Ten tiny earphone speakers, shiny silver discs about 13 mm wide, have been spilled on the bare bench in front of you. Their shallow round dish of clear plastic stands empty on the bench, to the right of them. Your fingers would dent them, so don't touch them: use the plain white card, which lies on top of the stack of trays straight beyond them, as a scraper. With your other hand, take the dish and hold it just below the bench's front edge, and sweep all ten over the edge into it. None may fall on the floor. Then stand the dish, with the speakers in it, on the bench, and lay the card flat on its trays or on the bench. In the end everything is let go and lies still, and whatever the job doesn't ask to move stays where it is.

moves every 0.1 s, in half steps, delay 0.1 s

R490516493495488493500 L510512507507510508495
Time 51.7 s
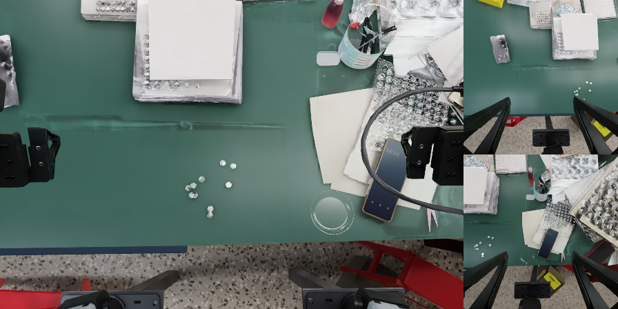C577 R575625284500587550600499501098 L428625283499586550600501501098

R479532485488474485500 L517522515513518518495
R470544476484464478500 L526530520520526526493
R466544469484458474500 L523520525527528530495
R470540467485458472500 L519512532533528532493
R472538468486458470500 L518510536535528533495
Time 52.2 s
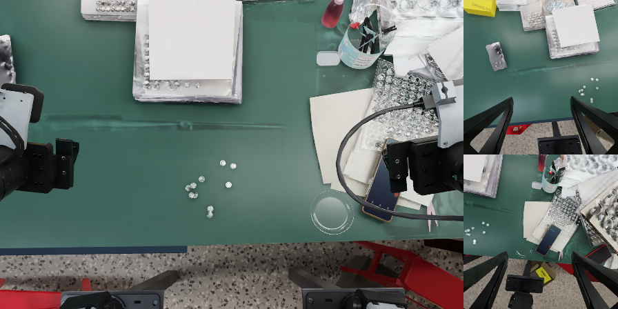C577 R570632281500591541598491519098 L433633284498584555599510488088

R473540468485458472500 L518512539535530533493
R473544468483458471500 L518512539535530533495
R475542469485458472500 L518508540535530533493
R475542469485458472500 L520506540535530533495
R477542470485458472500 L520504540536530534493
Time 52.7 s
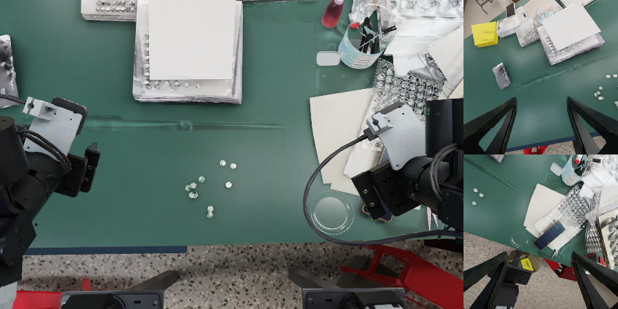C577 R563642276505595532586480547098 L438641289497574567591530471077

R477542470485458472500 L523504539537530533495
R477542470484458469500 L523504539537530533493
R478542469484460469500 L525502540537530533495
R478542469483460471500 L525500540537532533493
R481542468483460471500 L527498539537532533495
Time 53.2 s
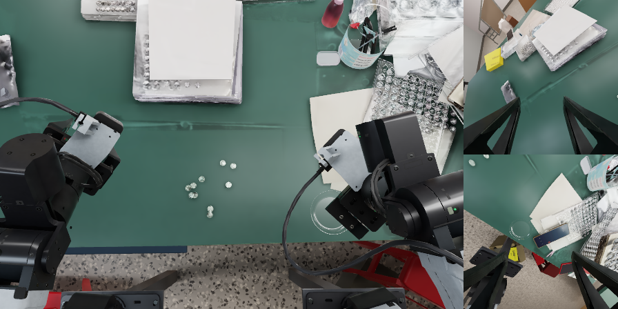C577 R557651270513596524565474572098 L443649293499563578576551460066

R480544469483460471500 L528496537540532532493
R480546469481460470500 L531496536540532532495
R481548470480460469500 L531496536540532532493
R481546470480460469500 L533492537540534532495
R482546469481460468500 L535494538538534531493
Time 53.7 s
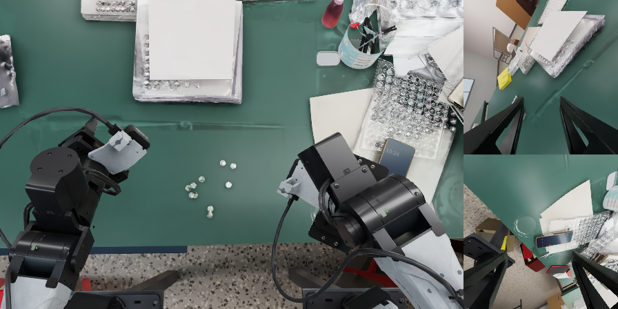C577 R549661265523595519535474590098 L448656298504549587554572457053

R482546469481460468500 L538500535538536531495
R482546469479460467500 L541502534536538530493
R484544469479460467500 L542500533539538529495
R484544469481458468500 L544496533539538529493
R487542469481458468500 L544494532542538528495
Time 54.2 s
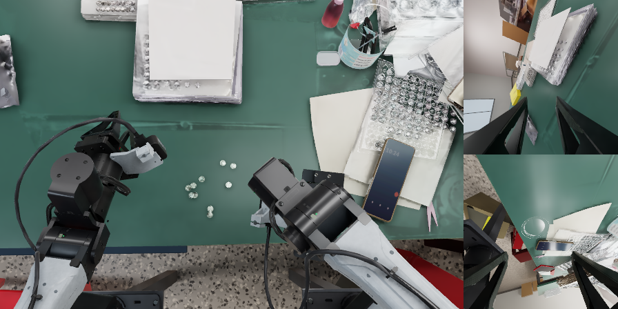C577 R543671260534593516505481598098 L453665304514539591531586459042

R487542469481458468500 L545492530542540528493
R486542470481458468500 L545492527542540528495
R489542469481460468500 L542488528542538528493
R492538471481462468500 L541486525541536525495
R502524479484472474500 L530478520535528520500
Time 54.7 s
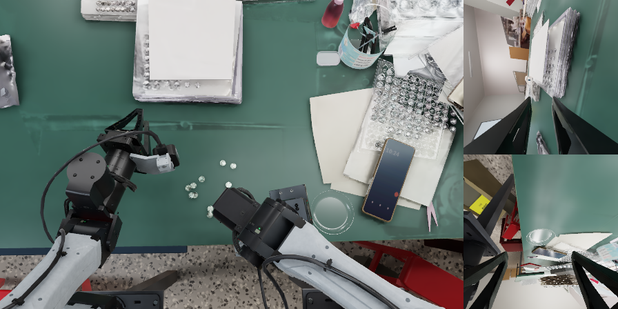C577 R537679255543589517479492597098 L460671308526531591509594466032

R521510490489482481500 L524468519528518512500
R535500498494490486500 L518464518522512505500
R543496499496494487500 L515470519517508502500
R543492499497496489500 L514474521513506500500
R538490499496496491500 L514472521513504500500
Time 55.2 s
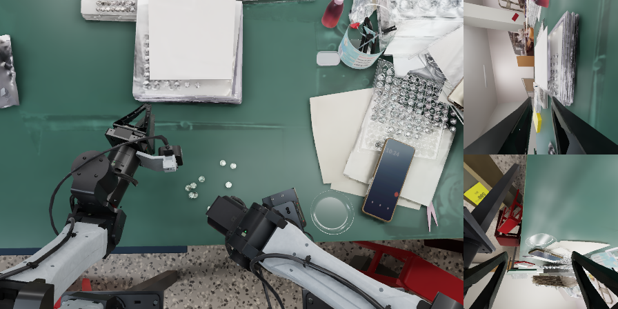C577 R538683255547586518470497595098 L462671311532524592501597475031

R537490499496496491500 L513472522513504500500
R537492499496496491500 L514474521512504499500
R538492497496496491500 L512476520512504499500
R530490493496496491500 L510478516510504498500
R524490492496496491500 L510480512509502500500
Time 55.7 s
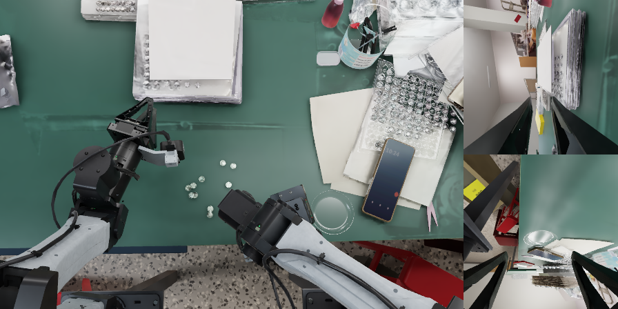C577 R541683256547587518469497595098 L463670314532521592500598478031

R521490490496496491500 L509480509507502499500
R521490490497498489500 L509480509507502499500
R522490489497498489500 L506480510507502499500
R522490489496498491500 L506480510507502499500
R522490489496500491500 L505484507507502499500
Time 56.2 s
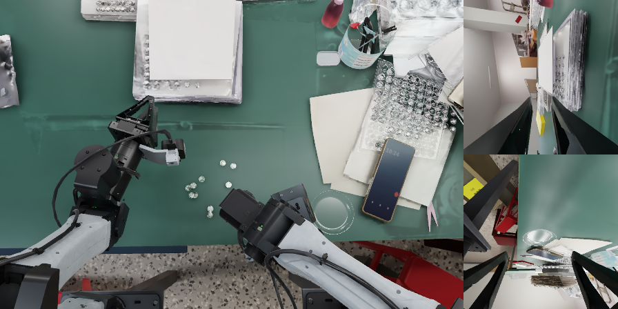C577 R542683257547586519468497595098 L464668315533519592500598480031

R517492489495500493500 L504492502
R513494493496500494500
R507498495
R504498497
hold
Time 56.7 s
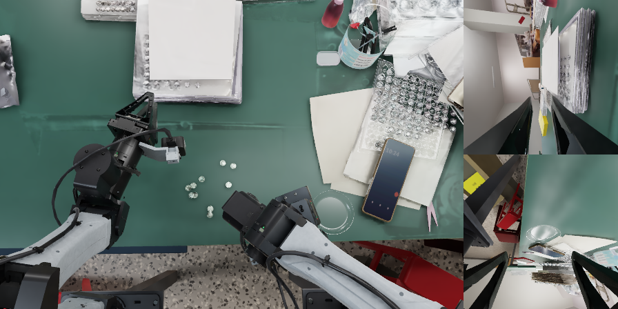C577 R544682255550585517468500595098 L464667315533517593500598482031

hold
hold
hold
R493528514503500504500 L507520508498500499500
R489556526505498507500 L513536518496500498500
R486554527505498507500 L511532517
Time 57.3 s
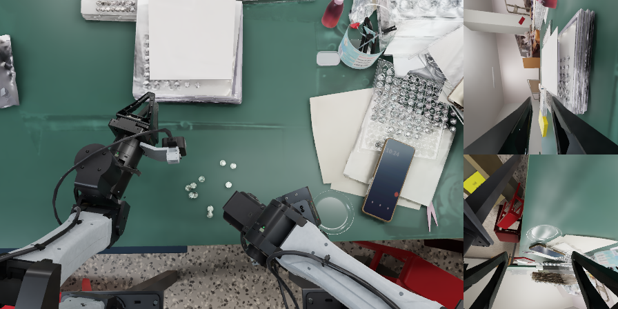C577 R545684256550585517468500595098 L466671316535519592500598480031

R487564529505498507500 L511530522498498499500
R487568529504496505500 L511526528501496498500
R500572527 L513534536
R505568525500496500500 L510538537499496497500
R511544528 L506518541504494497500
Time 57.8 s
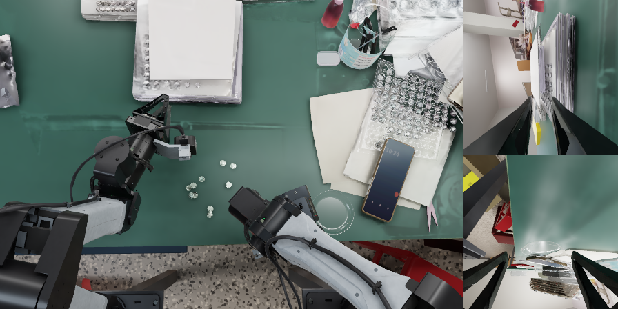C577 R547695257551584516468501595098 L469680319537523590498597476031

R514526530504496505500 L503504547508494497500
R519514528504496505500 L503494551511494497500
R522508527504496505500 L502492553511494497500
R511504523504494505500 L500494536508494497500
R507502522504494505500 L499494533506494496500
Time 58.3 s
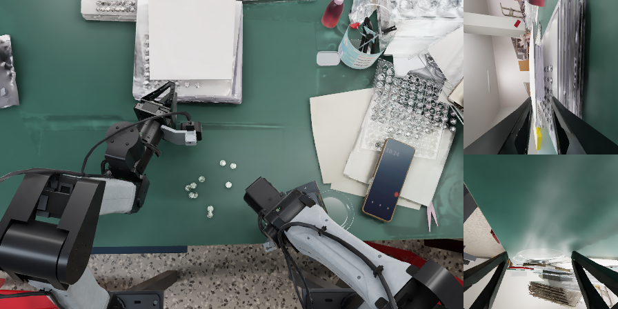C577 R553699260551585515468502595098 L472682329537519591499598480031

R508504520505494503500 L499496529505494498500
R513504518505498503500 L499498533505496498500
R507502517505498503500 L497498523503496499500
R503502515504498505500 L495498518503496499500
R503502513504498505500 L495498518
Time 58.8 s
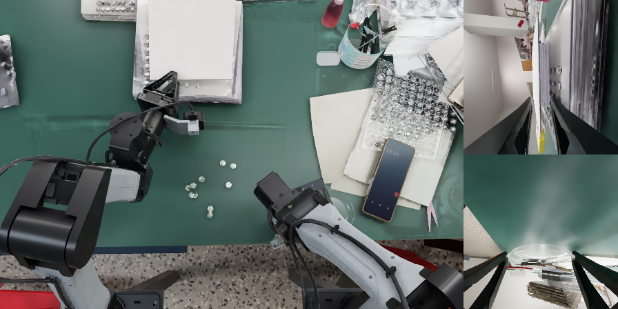C577 R556699262551584516468502595098 L473682333537516592500599483031

R506502510504500505500 L494500521503494499500
R507502508 L495502522503494499500
R506502510 L494504521
R504502509 L494502517
R501502512 L494500512
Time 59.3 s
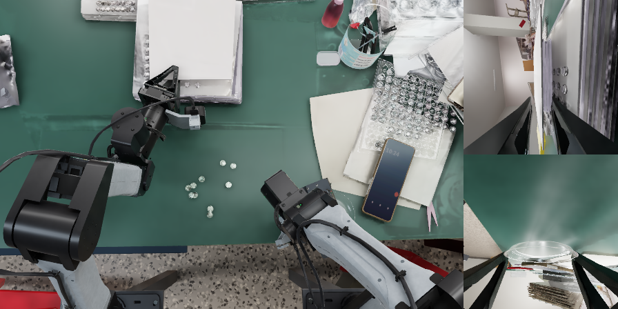C577 R558699261551585515468502595098 L473681337537514592500599485031

R496502512 L494502508
R494502512 L493506505
R495502511 L493506505
R495502511 L493506505
R495502509 L493506505
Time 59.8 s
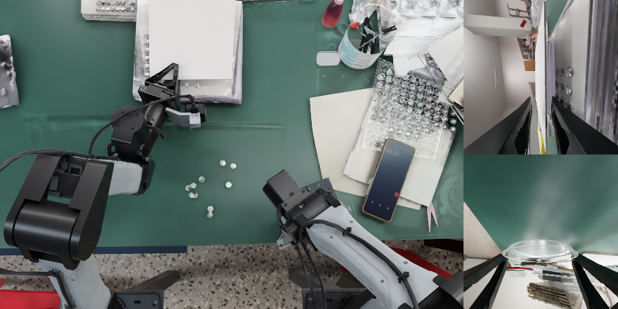C577 R559699262550585516468501595098 L473680337537513592500599486031

R496502507 L493508505
R498502504 L495508502
L496508500
L497506501
L498504499
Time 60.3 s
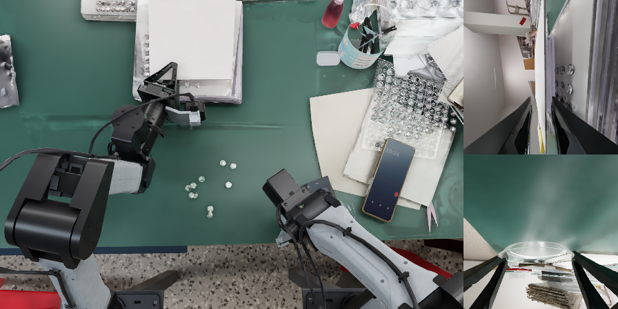C577 R558699263549585518467499595098 L473681338535513593500599486031

hold
hold
hold
hold
R500500500501500498490 L500500500503500499468
R500500500501500498490 L500500500503500499468
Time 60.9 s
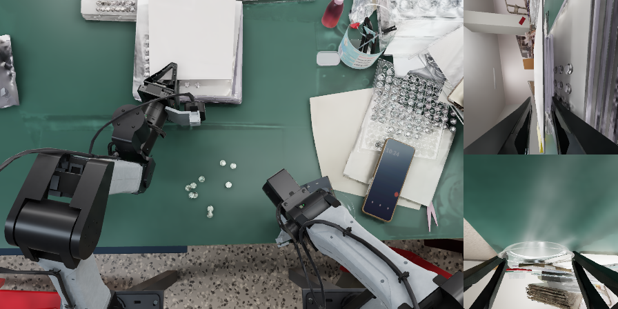C577 R558699263549585518467499595096 L472681338534514593500599485021

R500500500500500500494 L500500500502500501489
L499508497
L499506497
L499506497
R499474497500500500506 L498466495
R499448497 L500428491
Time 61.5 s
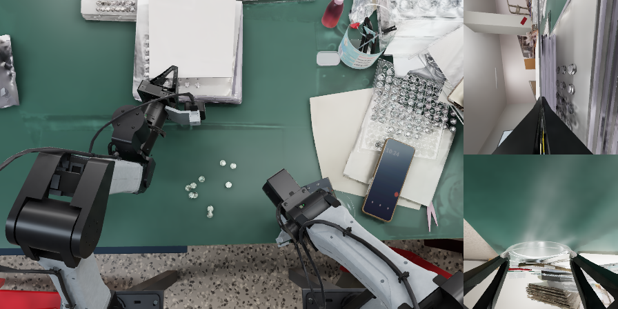C577 R558699263550585518467499594092 L472680338534512593501599487001

R486442493500494500500 L500400487
R471448487500486500500 L499382484500500500499
R468466479496484498500 L499404484
R458480467496476495500 L501426467489494499499
R444486465496472498500 L503434450483488498499
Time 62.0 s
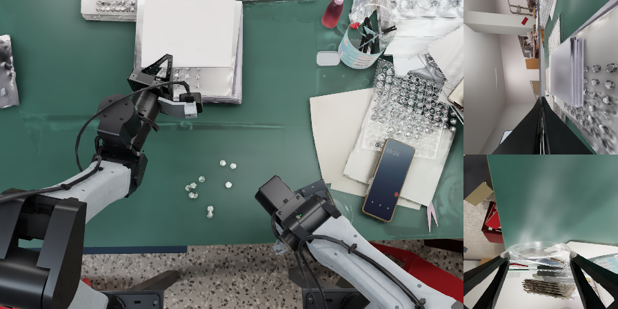C577 R554692261548585522460499591092 L472665336534514593500599485001

R445488472500474500500 L506438449484486496499
R443490471499476502500 L501440436480482494499
R439492469499474502500 L495456430474476494499
R441492470499476502500 L491470435473476495499
R436496467497474501500 L491466430471474494499
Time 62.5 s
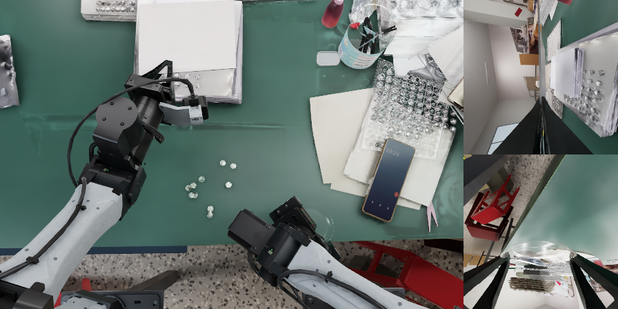C577 R543691255542584533440499580092 L474653326527524593504597474001

R433498464497472501500 L486464430467470494499
R442498468497476501500 L487462442473474495499
R439498465497474501500 L484446443475474492499
R433498464496470500500 L479448440473470491499
R442498468496474500500 L483458451478476491499
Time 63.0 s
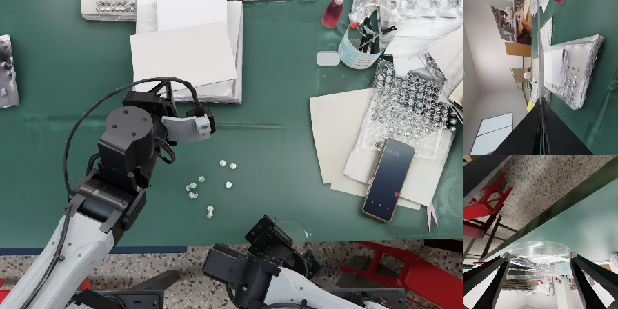C577 R531691249534584541425499566092 L474648314515541590510590457001

R439500466496472500500 L481460450477476488499
R433500464496468498500 L474464449473474486499
R438500468496472498500 L479466458479478489499
R431500467497470501500 L480460456479478485499
R428500465497466501500 L474466453475478483499
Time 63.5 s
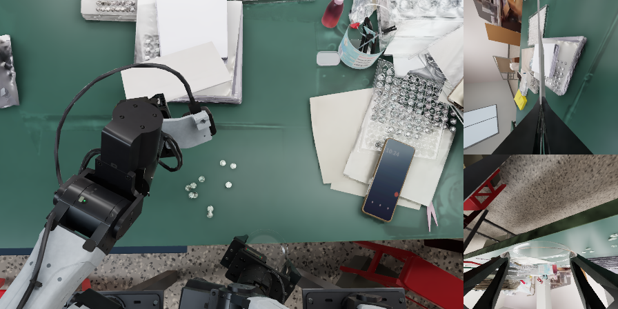C577 R519692243526584547413500549092 L472644307506557582521580443001

R437500470497470501500 L478468460481482484499
R429500468499466502500 L477468461480480483499
R424500468499464502500 L474476458473480482499
R431500472500468500500 L481474466480484483499
R426500469499466502500 L477480466476482481499
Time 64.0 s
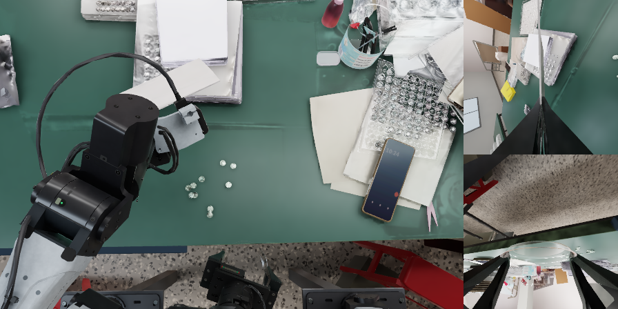C577 R508692237516585551405500530092 L469640300501568573534569435001

R422500467500462500500 L474492462472482481499
R432498470500466500500 L479492467476484485499
R426504469502464501500 L476494459475486483499
R424510468502464501500 L471502447473486482499
R430536473502468501500 L460512433471484483499
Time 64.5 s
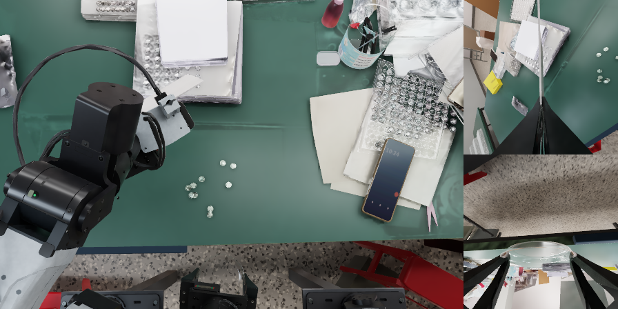C577 R496693231505585553400500510092 L464640295499579561546554430001

R443560480499476502500 L459518423471486483499
R462550492499486502500 L474506437480492486499
R473562495501492503500 L474510433482494486499
R477572497501494503500 L471520429480494486499
R483570498 L474522437481494488499
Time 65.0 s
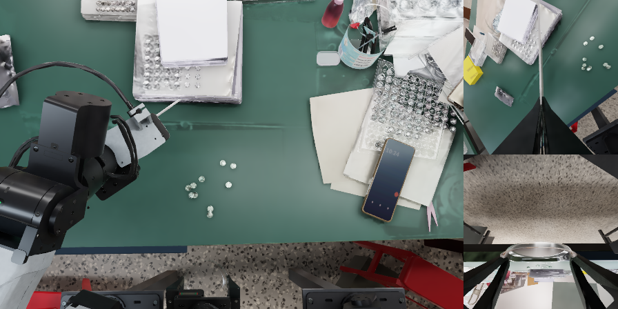C577 R489703228499585553400500499092 L455644284500589546557538427001

R484574501 L475524431481494488499
R480568503 L483522433481496488499
R480556503 L485520441485496490499
R486534513 L507510447489500490499
R491514522 L525504455494504490499
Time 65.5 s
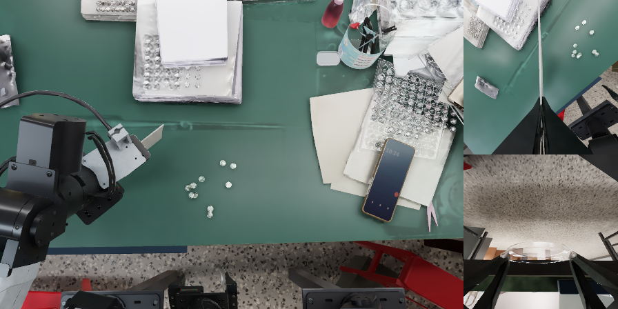C577 R488715229499585553400501497092 L450649275501594535562527427001

R493504528 L532500456496502491499
R494500526 L532500460497502492499
R493498514 L520500470499500493499
R493496514 L509498478
R495494515 L502496483
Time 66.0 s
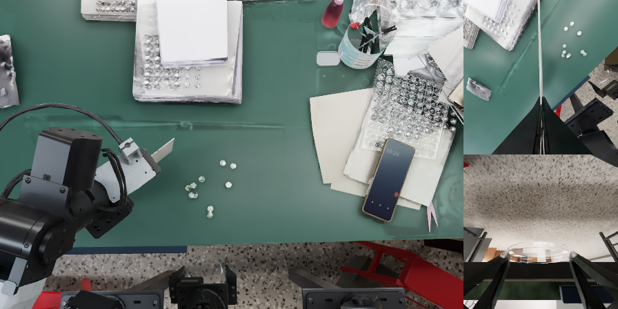C577 R487716232499585553400500498092 L454650270504594533562524425001

R496494521 L503496486
R494492521 L503496486
R492490521 L503496486
R489488517 L504496488
R489486512 L504498493
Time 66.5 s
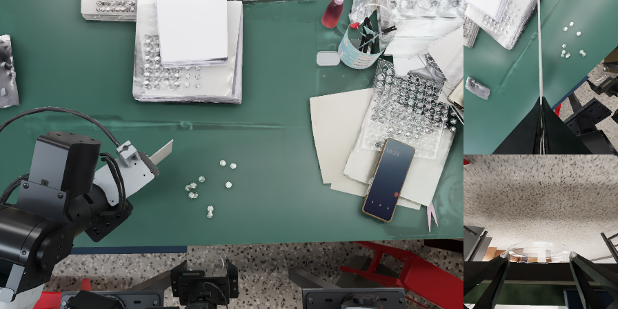C577 R488716236500585553400502498092 L454650269504594534563524426001

R488488505 L504500497
R489488503
R490490502
R490490502
R492492503
